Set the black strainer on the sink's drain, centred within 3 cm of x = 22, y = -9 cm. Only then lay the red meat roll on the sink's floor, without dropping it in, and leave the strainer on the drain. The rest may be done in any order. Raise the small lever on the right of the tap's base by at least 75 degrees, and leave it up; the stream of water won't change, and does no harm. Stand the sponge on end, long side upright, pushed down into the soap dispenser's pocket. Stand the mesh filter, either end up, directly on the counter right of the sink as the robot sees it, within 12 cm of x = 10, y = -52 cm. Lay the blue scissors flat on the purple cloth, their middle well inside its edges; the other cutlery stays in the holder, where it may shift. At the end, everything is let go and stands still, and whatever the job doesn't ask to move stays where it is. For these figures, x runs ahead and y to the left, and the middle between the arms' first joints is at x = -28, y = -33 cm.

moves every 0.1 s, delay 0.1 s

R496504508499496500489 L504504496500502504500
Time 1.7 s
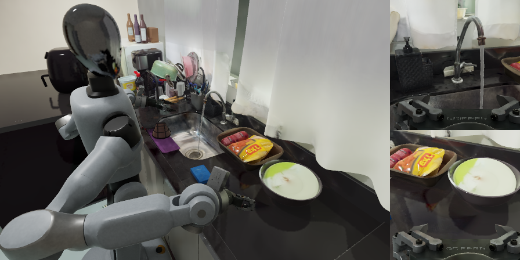C531 R542650393552556565579499438102e417617325 L474654578594529519520499402102e328657521

R492508516497491500489 L508508491500505508500
R485516532494483502492e525476489 L516515483500509515500e494462564
R479521543492477502500e538471486 L521522478500511520500e493422597
R475526551491473502500 L522533473501515525500
R474527553490472502500 L521539472502516526500
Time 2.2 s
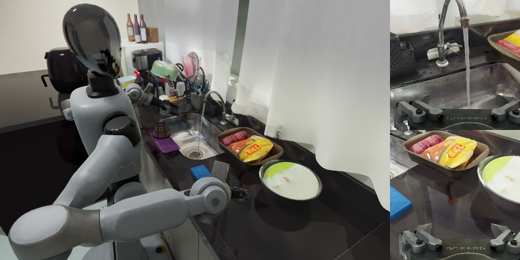C531 R536657407533563570592495461092e428610321 L481661570586551506507501400102e330638547

R472528555490471503500 L520543476503516526500
R472527556491470502500 L520546476503517526500e583415569
R472527554491471502500 L519549480504517525500
R473527553490472502500 L519551480505517523500
R477523545491475502500 L514547485505515519500e601438514
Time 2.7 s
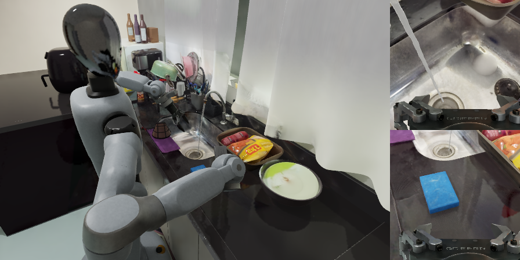C531 R523671434496575566599495512092e462604321 L492683555554583487474502403102e365595585

R480519538493478502500 L512542488504513516500e593448500
R487515526495485502500 L506529499504508511500
R491511519496490501500 L505519500503505507500
R496506508498495500500 L501511500501502503500e522488495
R498502503 L501504500e511490496
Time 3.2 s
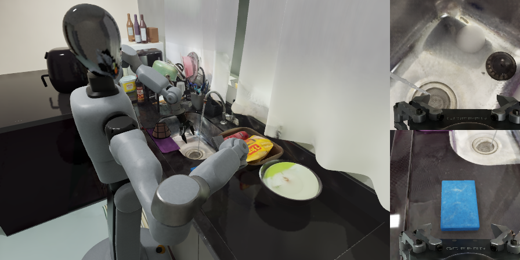C531 R516678449477581554592499540092e489601331 L496699549533593484457500410102e400578587

L499500503
hold
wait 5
L501505495500506501500
L502509490500512501500
L505516483500521500500e536488490
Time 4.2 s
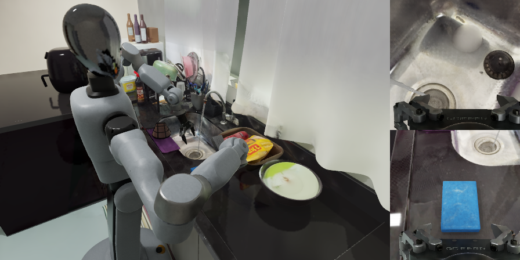C531 R515678449476581554591500541092e491601332 L496700548532593483452500412102e405575585

L506522478500527500500e545490486
L506526476501531500500
L506527475500532500500
L507527474500533501500
L509526475500533500500
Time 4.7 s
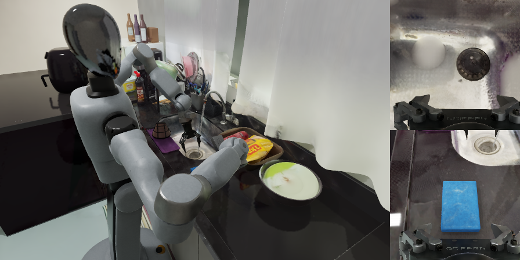C531 R515678449476581554591500541092e491601332 L499711535518593469414500449102e427574578

L511525474500533499500
L510526474500533500500
L509523476500529500500
L510520479500525500500e529523482
L507514486500518500500e519519488
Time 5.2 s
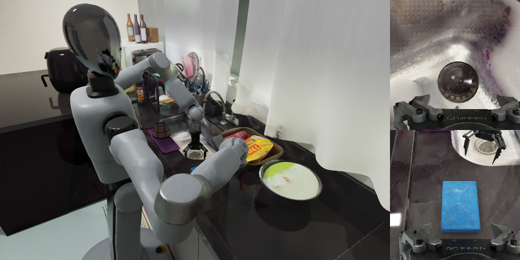C531 R515678449476581554591500541092e491601332 L502724522498593464400499505102e448582567

L506510488499512499500
L503505495499506499500
L501502497
hold
hold
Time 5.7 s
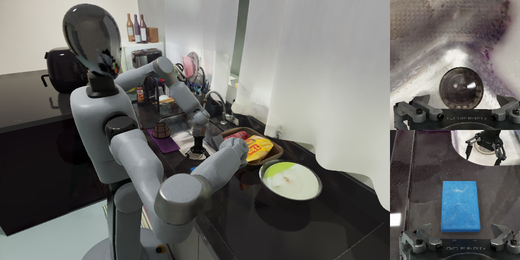C531 R515678449476581554591500541092e491601332 L504727519493593464402500520102e453587564

L500500498
L500500498
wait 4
L500503499
L500506499
L500506499
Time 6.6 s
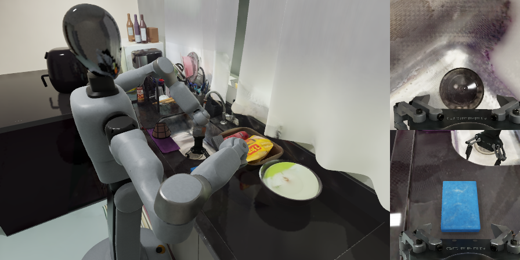C531 R515678449476581554591500541092e491601332 L504728518493593463402500520102e453588564

L500506499
L500507499
L499506498
L500505498
L500506498
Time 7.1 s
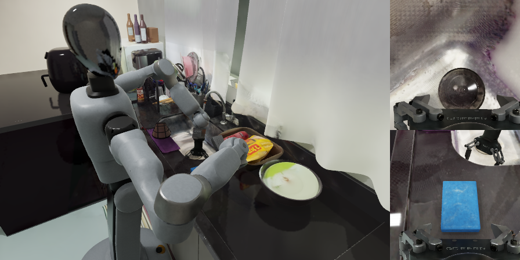C531 R515678449476581554591500541092e491601332 L504730517493593463402500520102e454590563

L500506499
L500506499
L500507499
L499506498e500508501
L499506498
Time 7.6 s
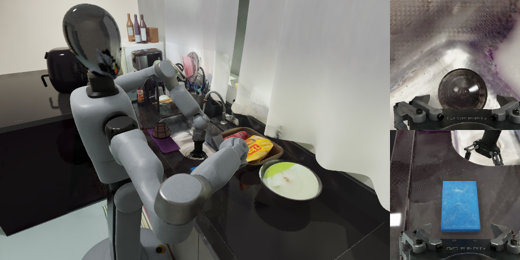C531 R515678449476581554591500541092e491601332 L504733516493593463402500520102e455592563

L500506497
L500505499
L500505498
L501506498
L500506498
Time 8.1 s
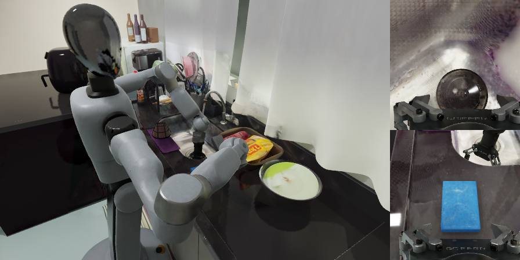C531 R515678449476581554591500541092e491601332 L503736515493593463402500520102e456595563

L500506498
L501506498
L500505498
L500505498
L500500500
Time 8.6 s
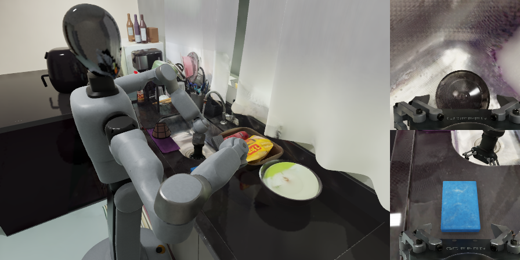C531 R515678449476581554591500541092e491601332 L503738514493593463402500520102e456596562

hold
hold
hold
R499505503 L500497501500500500464
R497510506 L499494502500500500464
R494518511 L500497502500500500472
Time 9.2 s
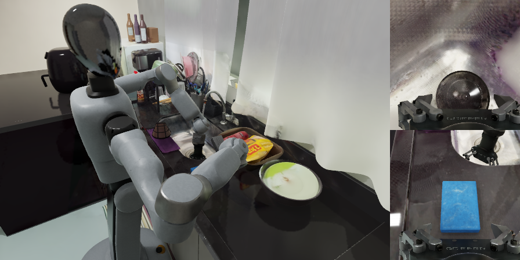C531 R515679450477581554591500541092e492601332 L503737515493593463402500520087e456596562

R492522515500499501500 L500500501500500500488
R491520513 L500500500500500500488
R494516510 L500500500500500500488
R496512507e510494508 L500490501
R496510506e510493507 L500481503
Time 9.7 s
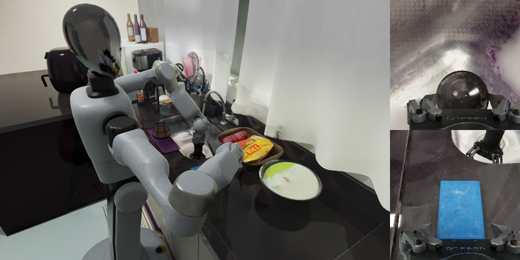C531 R512688456475581553591500541092e497602336 L503736515492593463402500520079e455594563

R500504503 L500479515500496500490
L499483525500492500490
R502499501 L496492545500487500490
R501499501 L495497557500483500490
L495501567501481500490
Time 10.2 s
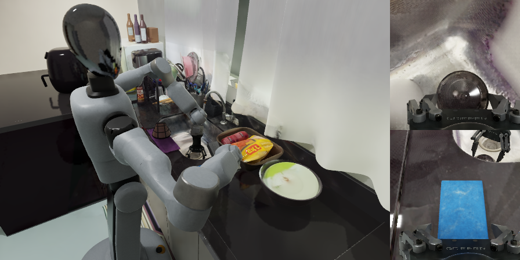C531 R512690457475581553591501541092e499600338 L502729528498592462400500507079e447589569

L498499567501481499490
L498499565500482499490
L498500563500483500490
L499505549501487500490
L499510536501490500490
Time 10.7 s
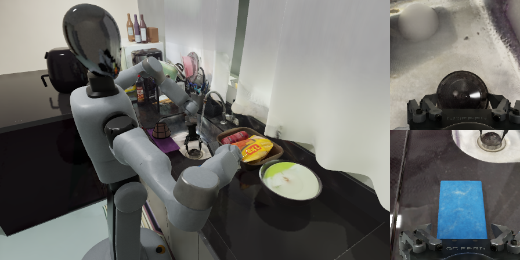C531 R512690457475581553591500541092e499600338 L500729559510593464403500475079e434591579

L499517517500495500490
L500522508
L501520501
L502515500
L503506500
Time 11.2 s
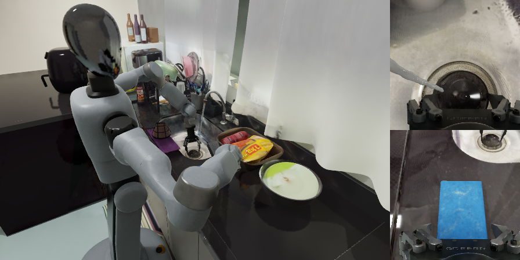C531 R512690457475581553591500541092e499600338 L499738566511593465405500469079e434598579

L503501500
hold
hold
hold
L501500498
hold
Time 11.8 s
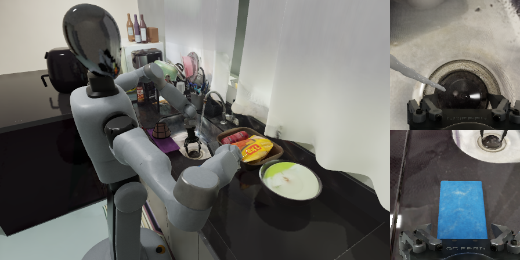C531 R512690457475581553591500541092e499600338 L500739566512593465405500469079e435599579

hold
hold
R500500500500500500468 L500500500500500500514
R500500500500500500468 L500500500500500500510
R500500500500500500476 L500500500500500500508
R500500500500500500493
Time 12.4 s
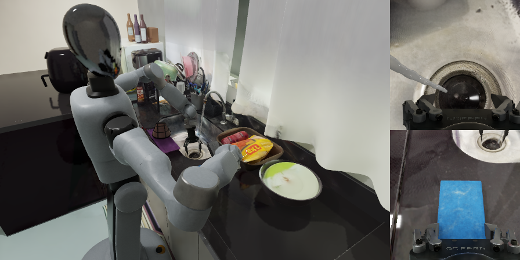C531 R512690457475581553591500541065e499600338 L500739566512593465405501469087e434599579

hold
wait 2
R500492500 L498490503
R500485500 L497481507
R505469504504500500500 L496461508
R508458508507501501500 L494446506
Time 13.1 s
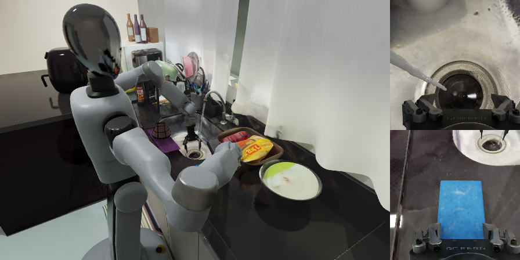C531 R511686457475581554591501541062e498600337 L499734568511593464405500469088e432594580

R517451515515502501500 L494436496499501499500
R522450520521502502500 L492435487499502499500
R529455521521503502500 L491435483499503499500
R531457523521503502500 L491435483
R534461526519502502500 L490436484499502500500
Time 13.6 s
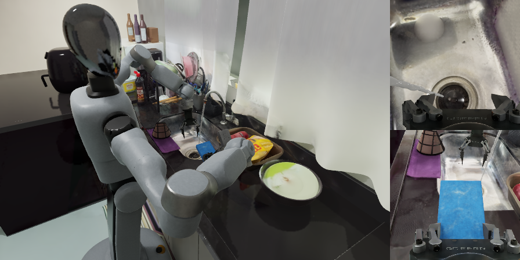C531 R520662467473559576592492538062e495600335 L495702565511592464404500471088e417575582

R535466528517502503500 L489436484
R538470532516502502500 L483437487499502499500e457480500
R539474533514502502500 L475440489e451486500
R539475534513502502500 L462451493499502499500
R540476535513502501500 L452460496499503499500
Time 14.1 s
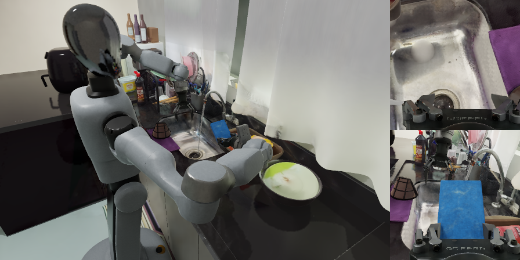C531 R536645483473532591594486532062e506599344 L485671559510592462403500474088e395565582

R539477534512502501500 L440479502
R539478534511501501500 L438489504499502499500
R533481529510501501500e524497533 L444498504
R528484524509501501500e519496529 L453500503e446544494
R519491515505501500500 L468501502499501499500e464526492
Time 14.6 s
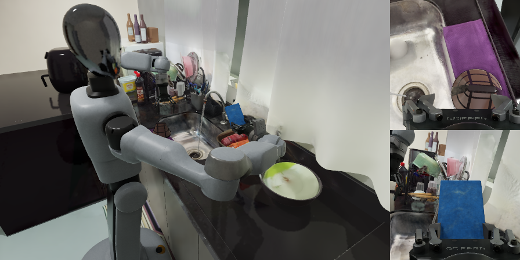C531 R553633499475511596595482527062e518600359 L455663563509592461403499477088e363577581

R514494510503501500500 L480500501
R507497504 L491500501
R502499502 Le498495498
Le500492498
hold
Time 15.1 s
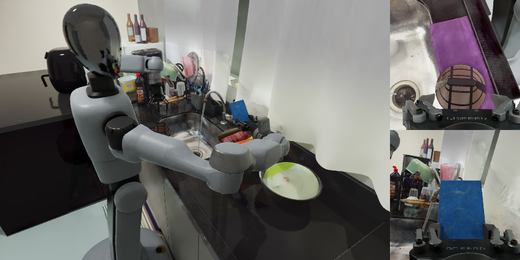C531 R558631502476507597595482525062e521600364 L448663563509591460403500478088e354583579

hold
hold
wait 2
L500494505500501500514
L499488511500501500514
L499493524501503499511e507477497
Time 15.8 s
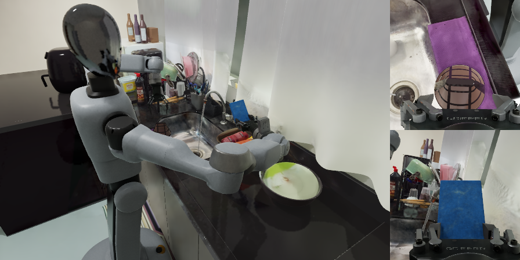C531 R558630502476507597595482525062e521600364 L447662564508591460402499479095e354581579

L498502532501505499500e512473498
L497507529501503500500
L499507521500502500500
L501503512e508487499
L501500506e505486497
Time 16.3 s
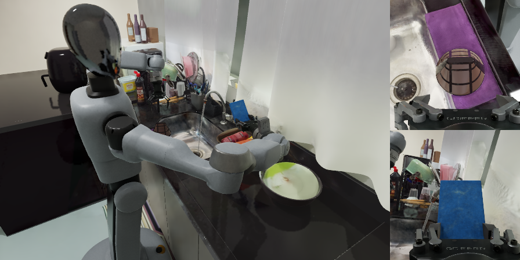C531 R558630502476507597595482525062e521600364 L446663574506591459401500486101e358575579

L500499503
hold
hold
hold
L502504491
L503509480500499500500
